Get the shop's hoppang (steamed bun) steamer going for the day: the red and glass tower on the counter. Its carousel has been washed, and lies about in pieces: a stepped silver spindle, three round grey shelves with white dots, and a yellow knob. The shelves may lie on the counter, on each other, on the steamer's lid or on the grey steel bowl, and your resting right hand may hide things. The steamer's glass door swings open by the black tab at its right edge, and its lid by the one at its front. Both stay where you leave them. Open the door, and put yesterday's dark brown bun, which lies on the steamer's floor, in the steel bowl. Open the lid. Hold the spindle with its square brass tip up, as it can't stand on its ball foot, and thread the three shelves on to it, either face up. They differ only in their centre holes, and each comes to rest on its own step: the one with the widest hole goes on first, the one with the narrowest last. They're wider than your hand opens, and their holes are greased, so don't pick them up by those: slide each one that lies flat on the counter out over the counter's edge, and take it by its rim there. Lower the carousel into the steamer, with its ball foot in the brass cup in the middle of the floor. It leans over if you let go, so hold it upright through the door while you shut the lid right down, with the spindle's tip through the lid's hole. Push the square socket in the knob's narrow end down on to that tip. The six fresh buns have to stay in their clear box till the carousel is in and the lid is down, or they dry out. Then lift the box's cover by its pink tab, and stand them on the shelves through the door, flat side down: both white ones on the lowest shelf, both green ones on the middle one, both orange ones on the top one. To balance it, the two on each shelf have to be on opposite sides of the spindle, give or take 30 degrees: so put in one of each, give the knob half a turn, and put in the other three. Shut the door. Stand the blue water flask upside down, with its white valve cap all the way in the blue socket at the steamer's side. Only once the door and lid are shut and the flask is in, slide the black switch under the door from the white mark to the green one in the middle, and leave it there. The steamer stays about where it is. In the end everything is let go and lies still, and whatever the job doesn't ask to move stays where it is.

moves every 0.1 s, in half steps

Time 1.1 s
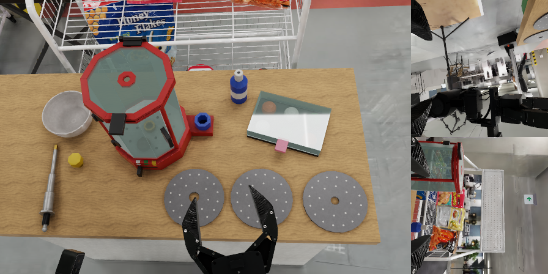C564 R494652303482486597598495517091e513642158 L465686238598508482505402481090e383658183

R493510514509492482500
R485520525517482464500
R484528534522480457460e595538569
R484528534522480457460e605530575
R480530532520478457460
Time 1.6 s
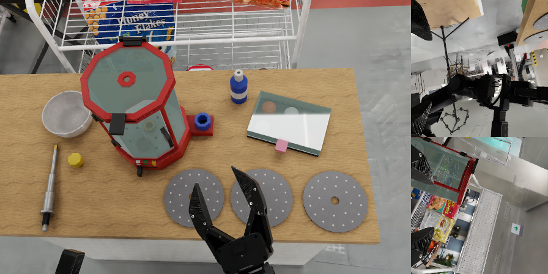C564 R490656309465480591590465527071e527648169 L465686238598508482505402481090e383658183

R480528532520480457460
R484528534522480457460
R486526533522480457460e552514577
R489528535520482457467e550508578
R482526534520480457481
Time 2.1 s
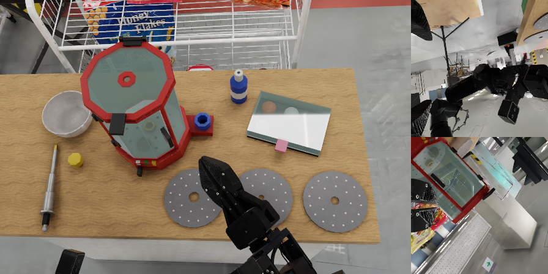C564 R484663317439483577560426531003e540653190 L465686238598508482505402481090e383658183

R480528532522480457495
R484526534522480457500
R484526532520480457500
R484524534522480457500
R482526532522480457500
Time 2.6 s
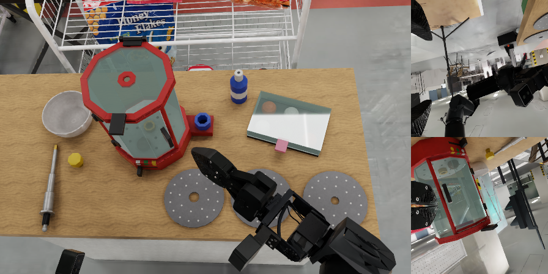C564 R480670325422497562520404521000e548652209 L465686238598508482505402481090e383658183

R484526534520480457500
R485520529517482464500
R487518527516484468500
R489514516512488477500
R494508511507492486500
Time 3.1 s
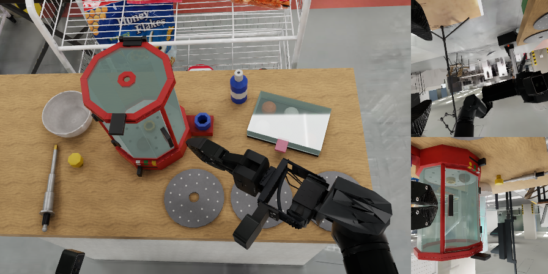C564 R476675331415512552491401508000e551649223 L465686238598508482505402481090e383658183

R497506505503496493500
hold
hold
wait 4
R475504517
R450506538
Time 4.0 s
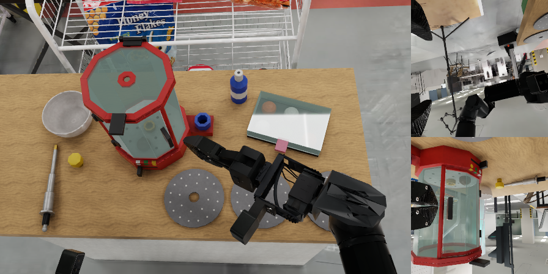C564 R473676334415513551489401507000e550649224 L465686238598508482505402481090e383658183

R449500502
R467498458
R467500427
R464496421
R456496423
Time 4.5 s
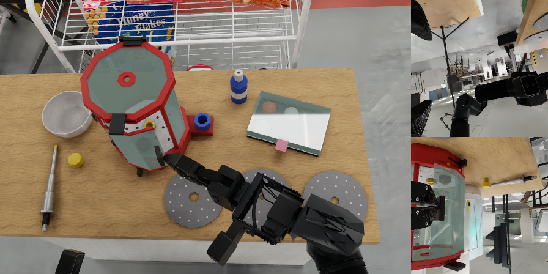C564 R465676324415514551489401507000e548652216 L465686238598508482505402481090e383658183

R449494427
R438494435
R433494440
R481484477495500503500
R533476514490500502500
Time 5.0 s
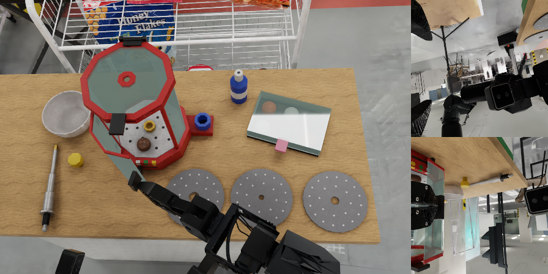C564 R452676309415514550490401510000e544654203 L465686238598508482505402481090e383658183

R521482567490504500500
R477492592488504502500
R439496543485506505500
R433502491480510504500
R430500455474512505500
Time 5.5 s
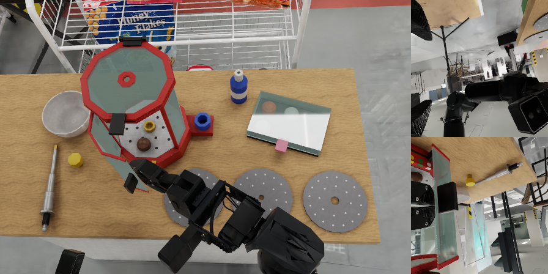C564 R448675320418521553491403523000e538658211 L465686238598508482505402481090e383658183

R440492455471516506500
R440488463469518508500
R437490472469518510500
R435490482469518510500e444510476
R435492490469520508500e449508492
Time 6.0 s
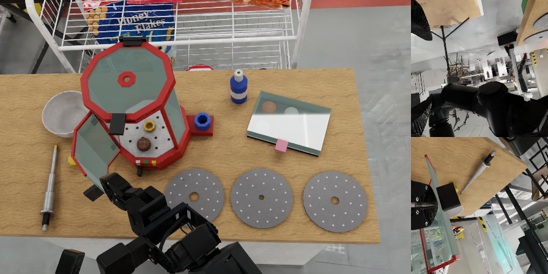C564 R432676313427534559503415553000e520662200 L465686238598508482505402481090e383658183

R435490499471520508500
R434488505471520510500
R438490516471522510500e425508523
R441492522471522510500e443506544
R444494525473522509500
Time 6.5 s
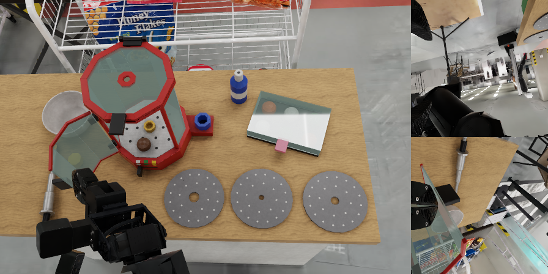C564 R419675316435545562519431570000e504664203 L465686238598508482505402481090e383658183

R445494529473522509500
R507484525480512514500e530502568
R569472521490504520500e572500523
R608462521490510531500
R596450510486510542500
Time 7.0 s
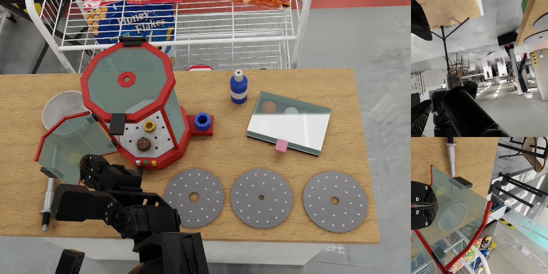C564 R426670321432543560539453579000e511665212 L465686238598508482505402481090e383658183

R594452502482510544500e546496456
R600456503482512542500e548494462
R596452503481514540500
R589450505481512540500
R573452508483510538500e508496480
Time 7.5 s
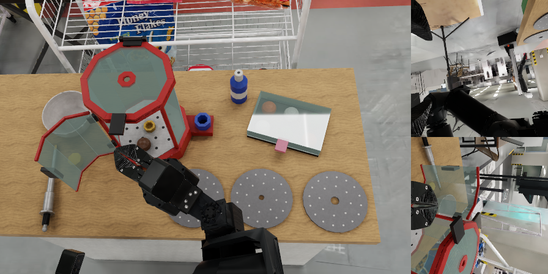C564 R446658320423525559558486581000e516664203 L465686238598508482505402481090e383658183

R566460514486510533500e517496493
R547472509492508522500
R532482506494506513500
R513490502495502507500e516498501
R509496502e521496502
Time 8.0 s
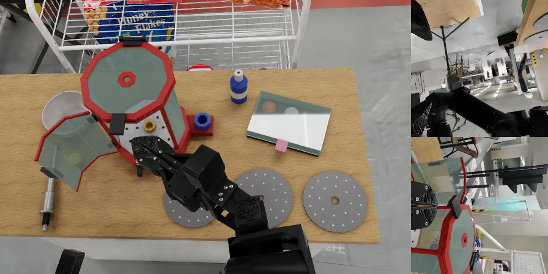C564 R455652322423517561562500578000e518663202 L465686238598508482505402481090e383658184

R504498501
hold
hold
R473504520 L494502550510490510500
R444508537 L485504599519480523500
R456458525503504505500e503502546 L480498628526476528500
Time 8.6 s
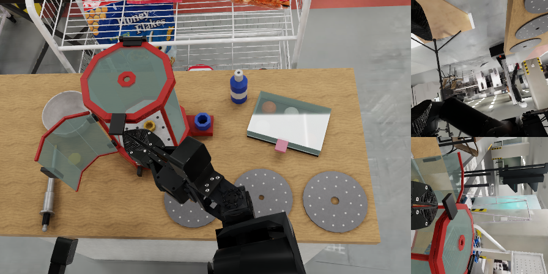C564 R449652326423517562563501578000e517664208 L464687250598519491517405473090e384660187

R485406509505506507500e516498542 L474500627524474528500e488514553
R500376512509508506500 L473502632526472528500
R498364523510510508500 L475502629528474527500
R499370539509510506500e489492598 L477504623528474529460
R502374551509510506500e494482613 L477504623530472529460
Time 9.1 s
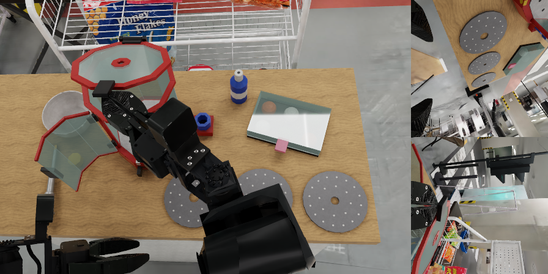C564 R448625333428511569569501572000e515662225 L457689282587543522549422461081e387663197

R507386566509510504500 L479506610532472526460e490500510
R507394578509510506500 L481510598530474527472e473498499
R508410592507512507500 L480520575528476527488
R510422600505512505500e498452594 L485522566530474527500
R511440608505512503500e514450583 L489524549529474525500
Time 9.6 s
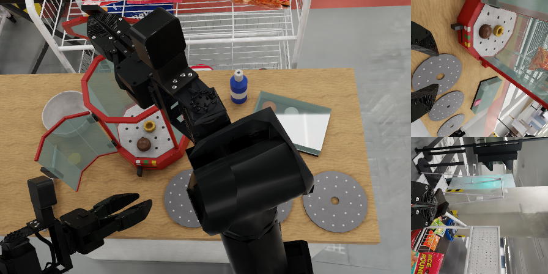C564 R449603354434504575575501566000e511653251 L451692307564551557576450459047e384662195

R515452615507512503500 L492522540527474525500e472490471
R509472618505512503500 L493522538526474528500e473494487
R509484620503512504500 L494520540526476528500
R522504540503500493500e557474521 L499512549526476528500
R537518460504488481500e606490487 L497508560526474528500
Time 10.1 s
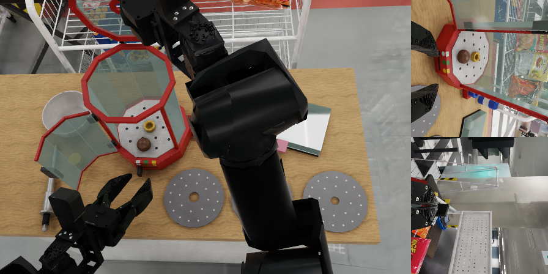C564 R453598374437501578578496563000e518644262 L446695321533546583594482472047e384662193

R546528452510478467500 L502500561523476524500e510514553
R531536469513470463500 L501500557519480523500e500512563
R540550486514472458500 L502498542514488518500
R544558483514472458500 L504498530510492510500
R551568482512472459500 L505500513505496505500e482502532
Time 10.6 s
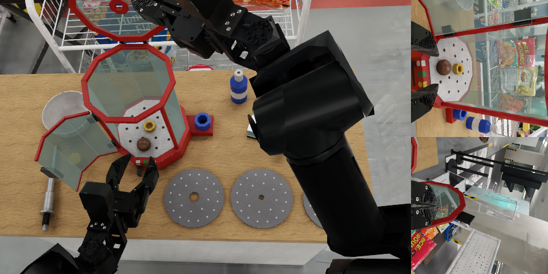C564 R462607366423515562555467576000e543636258 L446695332515537592599499485047e387664202

R557576481512472459500 L503500504e467500531
R566584481514474458500
R571592478514472458500
R577600475512472459500 Le479498518
R583604476513474461500 Le474498523
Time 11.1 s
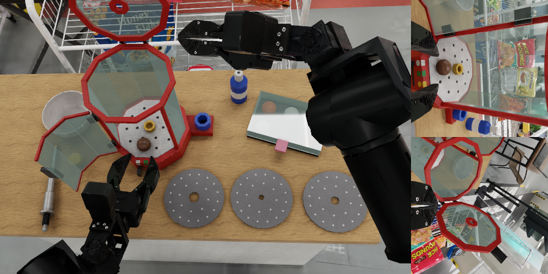C564 R480630358419540543512440579000e558627252 L446695332513537592599500486047e382664207

R584604473513474461500
R586604473511474461500
R586600473511474463500
R589596474511474463500 Le481496518
R590596472511472463500 Le478496521
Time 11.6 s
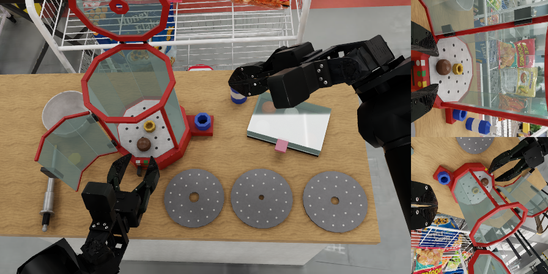C564 R502655350428563529470434569000e561623251 L446695332513537592599500486047e379663210

R590592472511472463500
R590592470511470463500
R588590468511468463500
R590588470509470464500
R588584470511470463500 Le485496515
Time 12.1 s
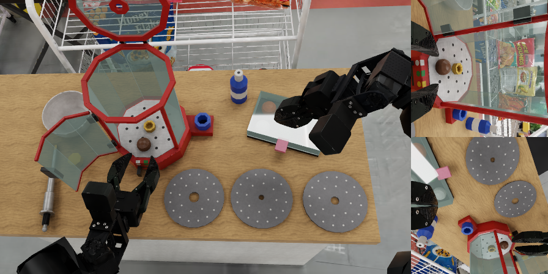C564 R525678342448583519431445547000e558618258 L446695332514537592599500485047e377663212

R586582469511468463500 Le483496518
R583578467511466463500
R580570470511466465500
R583570467513464463500
R571564468510466466500
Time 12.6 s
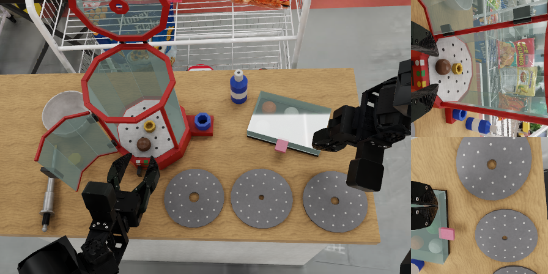C564 R548698335472595517406469518000e561614258 L446695332514537592599500485047e375662214

R557560470508470470500e530494466
R535540483506480480500e524490475 Le488496513
R527532480501486485500 Le486496513
R509514494501492494500
R504504497
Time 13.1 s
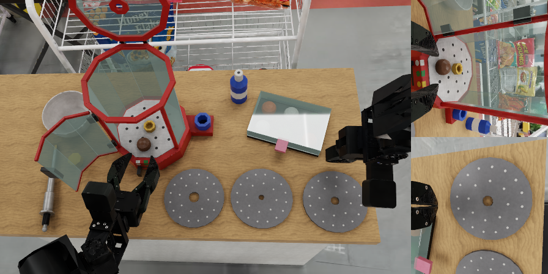C564 R556706331483597517402482504000e565614253 L446695332514537592599500485047e374662216

hold
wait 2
R498516500 L501506514
R498530500 L500510529
R497530495 L501510535
R496518493 L499510537
